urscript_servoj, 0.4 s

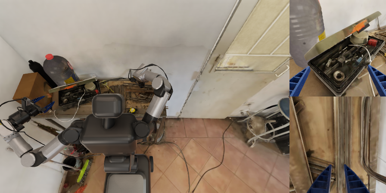R joints 55 -159 -63 -89 72 -59 58, 506 -206 51, 31 -5 -95, 94 -15 31, 21. L joints 42 57 75 -89 -39 -81 -26, 245 516 215, 85 -46 -24, -47 -88 0, 102. Camera -267 -208 1029, 55 -1 -84, -2 -100 0
servoj([0.9537, -2.7822, -1.1037, -1.5447, 1.2587, -1.0308, 1.0042]) # right
rq_move(203) # right
servoj([0.7346, 0.9978, 1.3104, -1.5525, -0.6845, -1.4141, -0.4519]) # left
rq_move(0) # left

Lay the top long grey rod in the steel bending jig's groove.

servoj([1.0172, -2.8256, -1.0900, -1.5044, 1.2805, -0.9776, 1.0057]) # right
rq_move(205) # right
